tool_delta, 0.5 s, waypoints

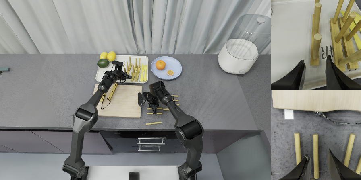R 79 890 484, -4 99 10, -3 -10 99, 24. L -103 869 710, 22 71 67, 95 -1 -30, 27. Camera 942, -2 83 56, 100 3 0

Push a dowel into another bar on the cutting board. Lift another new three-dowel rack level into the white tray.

R500500500500500500499 L448486410498510501513
